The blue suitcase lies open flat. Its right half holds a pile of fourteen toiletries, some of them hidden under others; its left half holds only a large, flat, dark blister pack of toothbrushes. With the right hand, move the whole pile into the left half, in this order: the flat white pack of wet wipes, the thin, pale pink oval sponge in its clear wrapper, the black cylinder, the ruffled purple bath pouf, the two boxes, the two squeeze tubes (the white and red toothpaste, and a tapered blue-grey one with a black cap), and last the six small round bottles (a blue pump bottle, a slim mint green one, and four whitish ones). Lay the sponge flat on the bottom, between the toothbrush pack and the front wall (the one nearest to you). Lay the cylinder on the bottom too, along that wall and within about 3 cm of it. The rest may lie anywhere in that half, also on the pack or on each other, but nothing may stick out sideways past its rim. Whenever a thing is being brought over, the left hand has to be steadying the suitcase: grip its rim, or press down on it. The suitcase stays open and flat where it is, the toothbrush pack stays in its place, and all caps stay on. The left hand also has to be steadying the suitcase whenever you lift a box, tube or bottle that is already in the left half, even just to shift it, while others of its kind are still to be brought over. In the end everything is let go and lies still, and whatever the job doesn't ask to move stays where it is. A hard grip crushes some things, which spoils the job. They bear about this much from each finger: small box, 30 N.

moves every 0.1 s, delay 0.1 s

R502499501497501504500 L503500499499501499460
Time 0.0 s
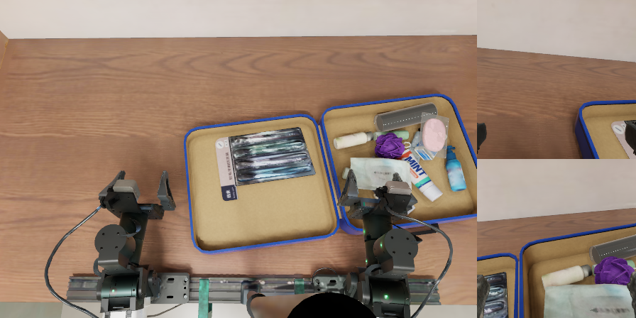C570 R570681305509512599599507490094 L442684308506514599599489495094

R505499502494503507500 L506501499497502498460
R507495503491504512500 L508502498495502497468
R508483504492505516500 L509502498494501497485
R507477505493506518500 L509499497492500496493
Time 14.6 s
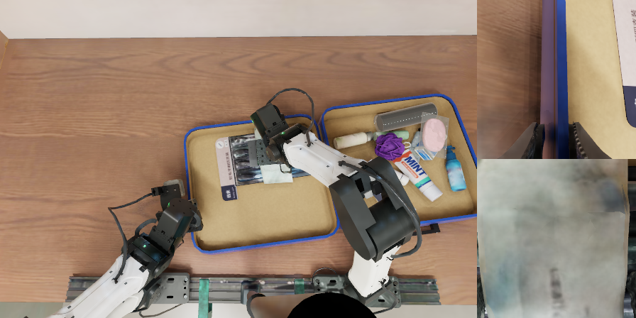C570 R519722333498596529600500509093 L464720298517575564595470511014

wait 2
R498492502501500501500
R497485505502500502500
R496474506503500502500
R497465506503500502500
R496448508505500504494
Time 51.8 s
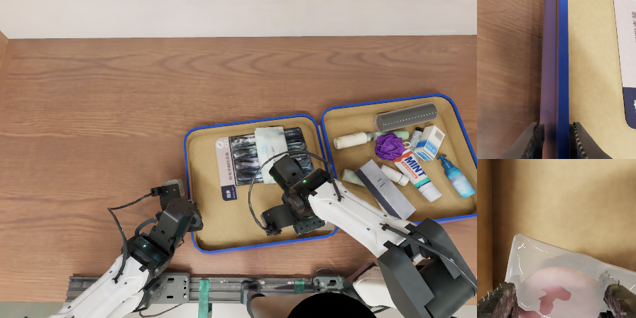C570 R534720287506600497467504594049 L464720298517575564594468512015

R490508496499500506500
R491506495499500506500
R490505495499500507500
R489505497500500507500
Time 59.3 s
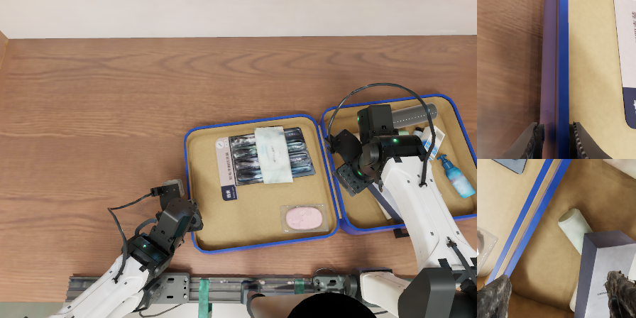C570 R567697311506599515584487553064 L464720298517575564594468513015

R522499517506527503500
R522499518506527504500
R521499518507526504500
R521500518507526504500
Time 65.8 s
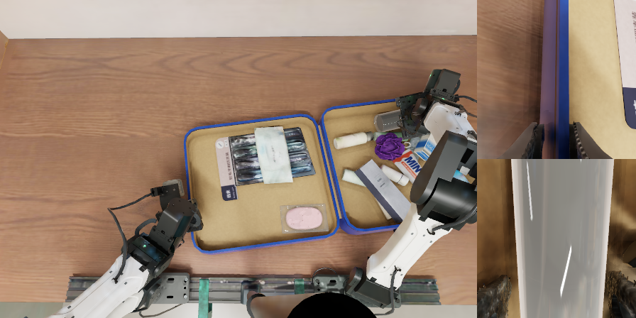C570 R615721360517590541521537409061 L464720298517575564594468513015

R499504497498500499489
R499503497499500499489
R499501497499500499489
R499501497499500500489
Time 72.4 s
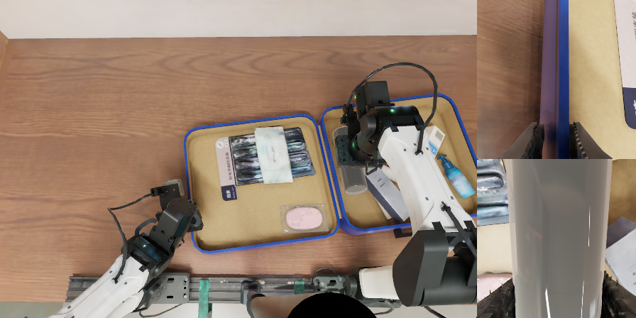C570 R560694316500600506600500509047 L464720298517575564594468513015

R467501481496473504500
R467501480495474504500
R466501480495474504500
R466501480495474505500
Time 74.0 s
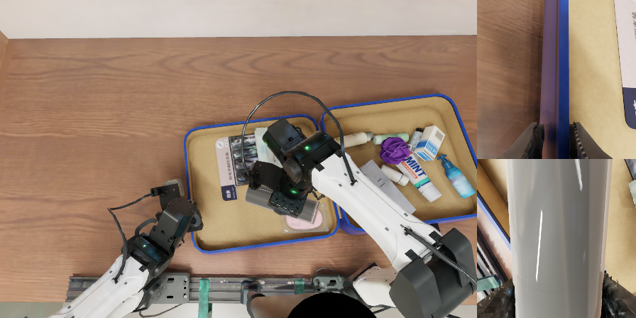C570 R518694289485598484532520592047 L464720298517575564594468513015

R463509479495475510500
R462510480495475511500
R467520478494477509500
R471530477493478508500
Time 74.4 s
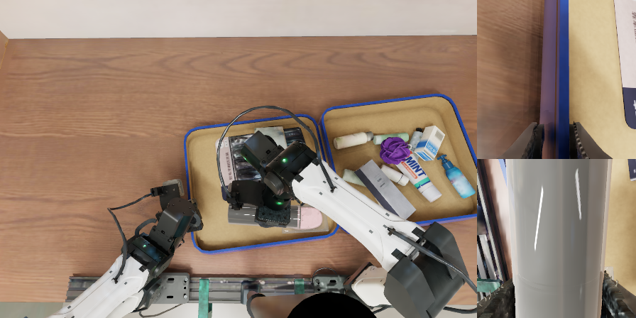C570 R508697283481596479505523597047 L464720298517575564594468513015

R481529480493484505500
R490533484492490503500
R493533491494495502500
R495531492494498501500
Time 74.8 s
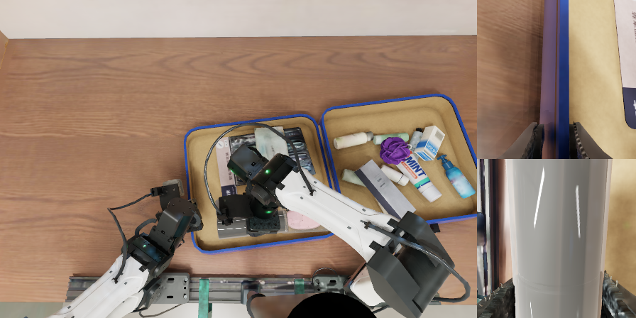C570 R503705280479594475491524597047 L464720298517575564594468513015

R496529492494499500500
R495525494495499501500
R495522495495499501500
R496517494495499500500
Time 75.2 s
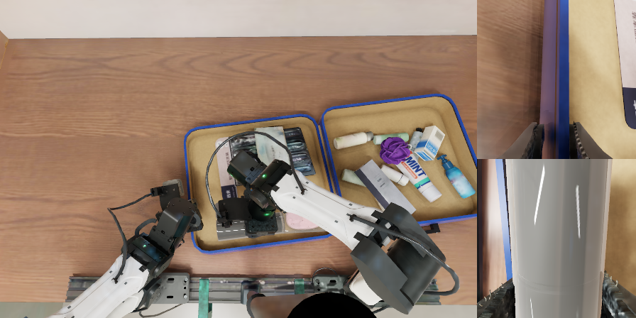C570 R502712280478594475490524597047 L464720298517575564594468513015

R496515494495499500500
R496515495496500501500
R497517494496500500500
R498515493495500500500
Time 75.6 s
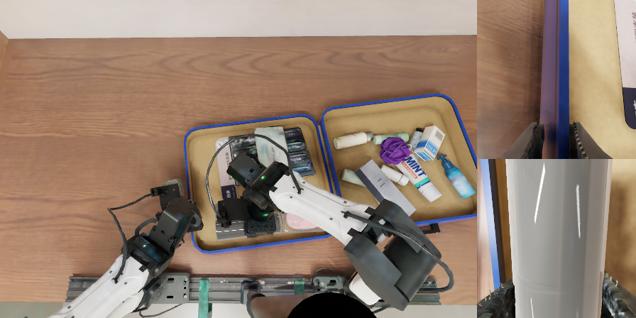C570 R502715281477594475489523597047 L464720298517575564594468513015

R497514494495500500500
R496515496496500500500
R496513495496500500500
R497511494495500500500
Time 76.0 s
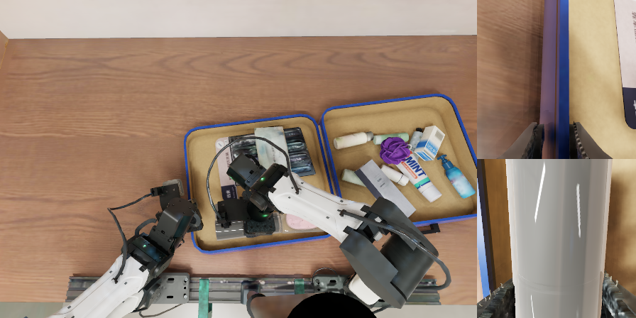C570 R501717281476594476489522597047 L464720298517575564594468513015

R498509493495500500500
R498509494495500500500
R498509494495500499500
R498508494495500499500
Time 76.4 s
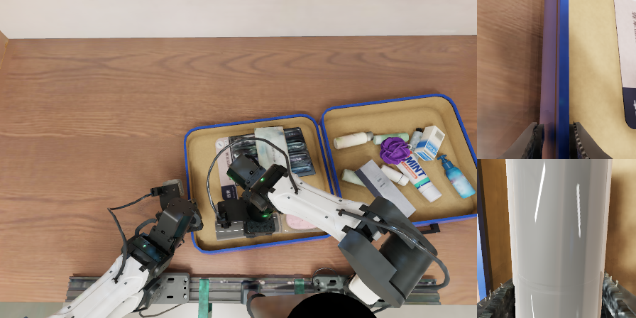C570 R501718281476594475489523597047 L464720298517575564594468513015

R498506495496500500500
R497502497
R498500498
hold
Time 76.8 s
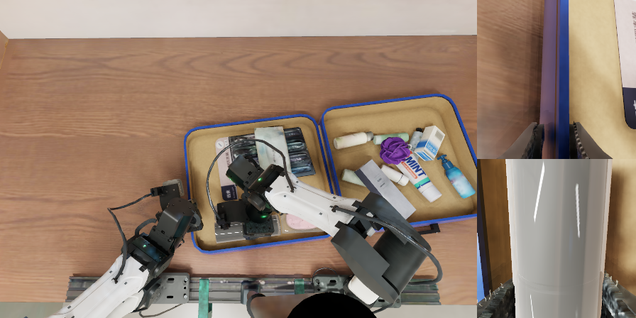C570 R500719280476593472489526596047 L464720298517575564594468513015

hold
hold
hold
R500501500500500500514
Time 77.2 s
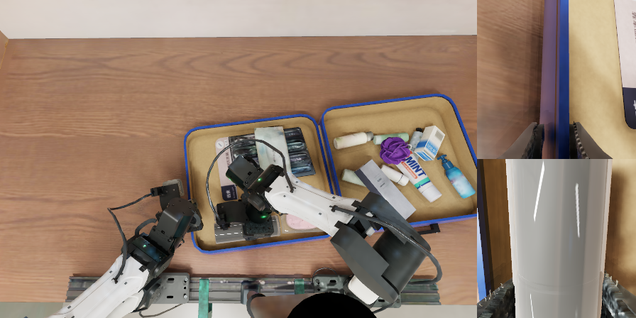C570 R500719280476593472489526596047 L464720298517575564594468513015

R500501500500500500511
R501501500500500499506
hold
hold
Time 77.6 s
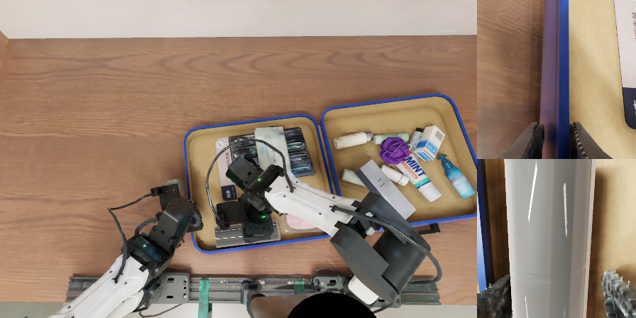C570 R500719279476593472488526596058 L464720298517575564594468513015

hold
R499494503501500500500
R496488505502500502500
R493476508504500503500
R490465511505500505500
R488447517508500508537
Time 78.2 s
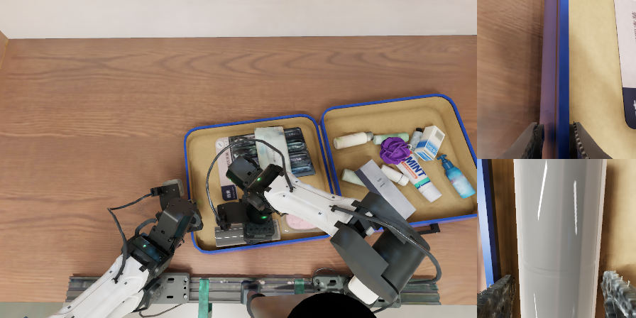C570 R501717279478593469489529595058 L464720298517575564594468513015

R489434522510500510537
R504443525509501508517
R519458526508502505500
R531471525506502502500
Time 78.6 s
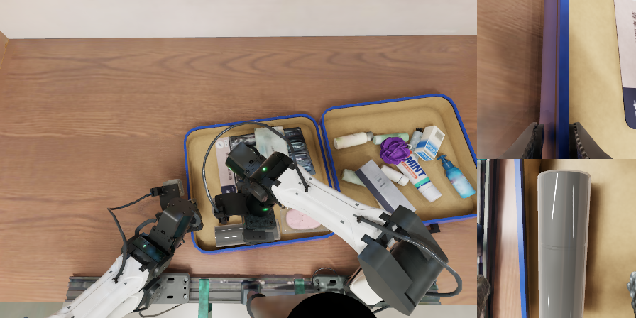C570 R503703282475593472491526596094 L464720298517575564594468513015

R522478520507500503500
R524481522509499503500
R530483523508499502500
R539486525508500500500
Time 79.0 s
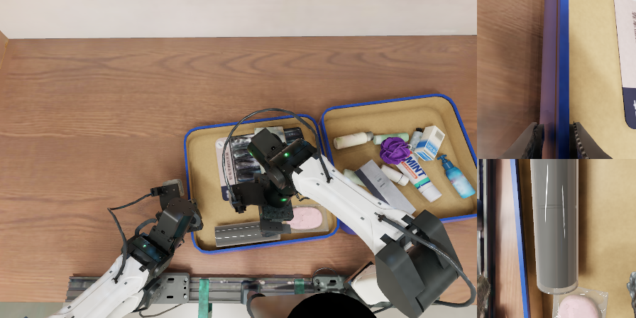C570 R512699286474593473494526596094 L464720298517575564594468513015

R529489520508498500500
R530490520508498500500
R535491520508498499500
R542491524509499499500
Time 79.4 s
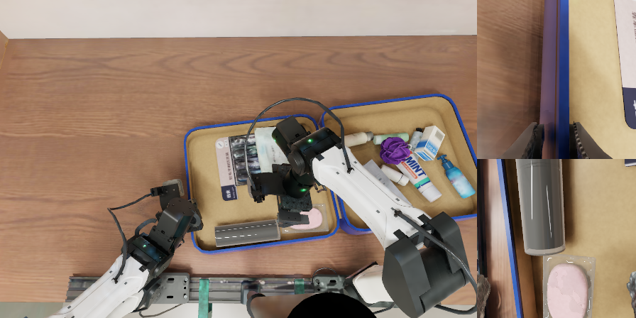C570 R523699292475594475497525597094 L464720298517575564594468513015

R531492518508498499500
R531492518508498499500
R535492520508498499500
R542492525508499498500
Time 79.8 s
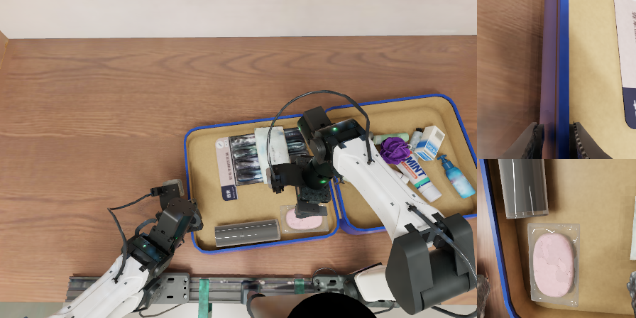C570 R533699297475594479499522598094 L464720298517575564594468513015

R530492519508498498500
R530492521508497498500
R534492524508498498500
R542493528508500498500
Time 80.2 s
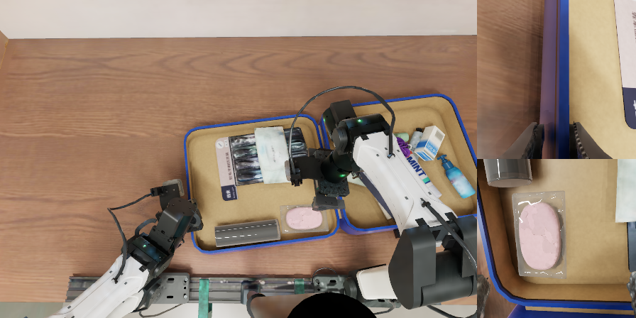C570 R543698302475595483501518598094 L464720298517575564594468513015

R531494521506498498500
R531495520505498497500
R535494523506498497500
R543494527507500497500
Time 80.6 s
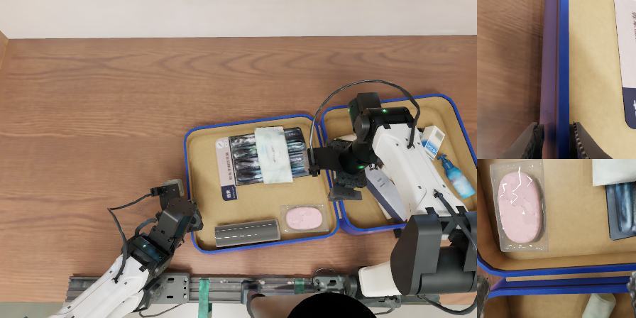C570 R553698307475596486503515599094 L464720298517575564594468513015

R533495519505498497500
R532494518505498497500
R536494521505499497500
R544494526506500496500
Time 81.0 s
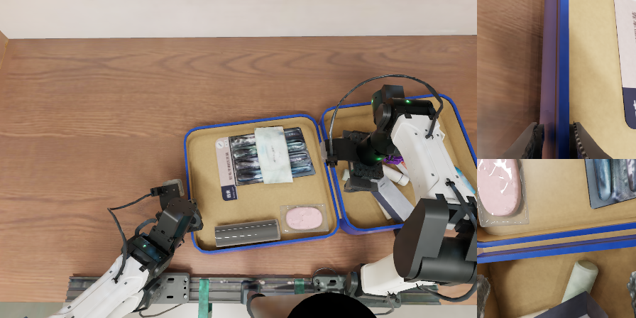C570 R563698313475596490505512599094 L464720298517575564594468513015

R534495519505499496500
R533495517505498496500
R537494520505499497500
R545494524505500496500
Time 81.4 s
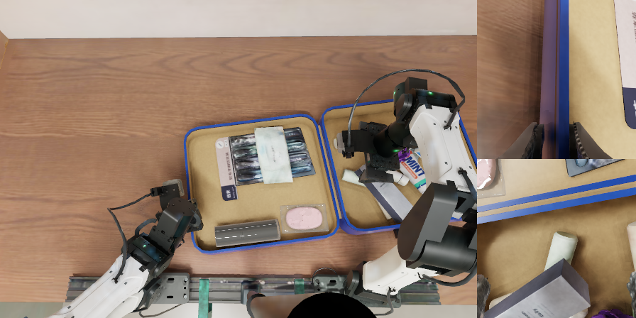C570 R573698319476597494507508599094 L464720298517575564594468513015

R535495517504500496500
R534495517504499496500
R537494519504499497500
R541495521505500496500
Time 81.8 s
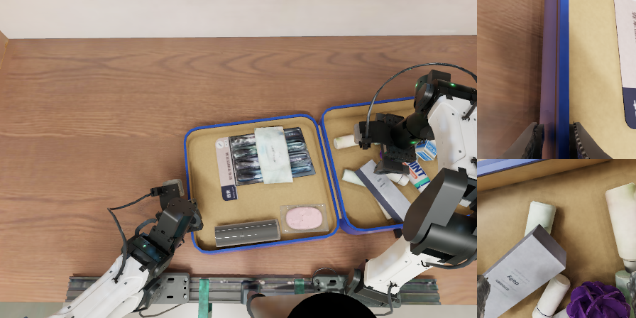C570 R583698324476597497509506599094 L464720298517575564594468513015

R535496515504500496500
R529495512503499497500
R526494512503499497500
R525495511503500497500
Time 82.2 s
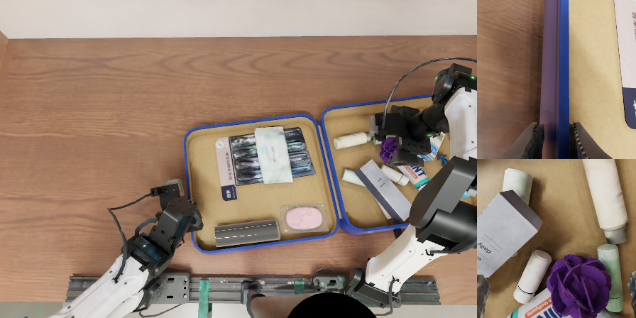C570 R591698329477597499510503599094 L464720298517575564594468513015

R522495508503500497500
R520494507502500497500
R517494505502500497500
R516495505502500497500
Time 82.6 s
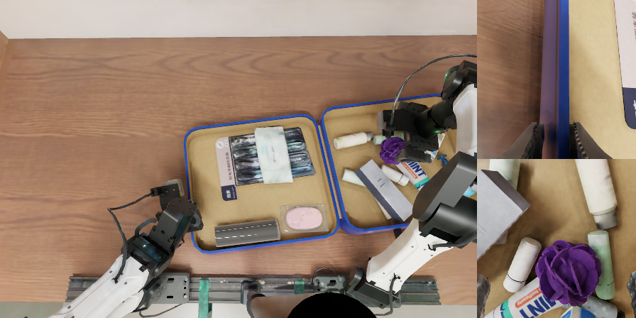C570 R594698331477597501511502599094 L464720298517575564594468513015

R517495505
R518495505
R518496505
R515496503
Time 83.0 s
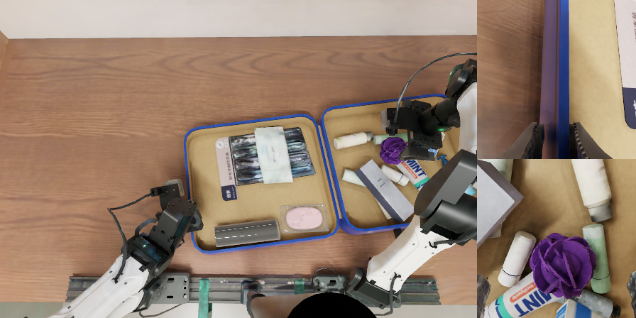C570 R597698332477597501511501599094 L464720298517575564594468513015

R512495502
R511495501
R511495501
R511495501
R511495501
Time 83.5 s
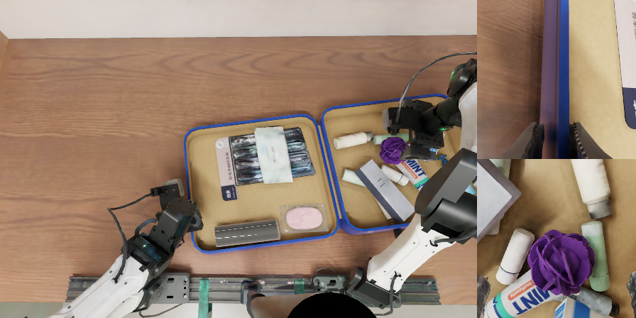C570 R598698332478597501511501599094 L464720298517575564594468513015

R509496501
R505498500
R502500500
hold
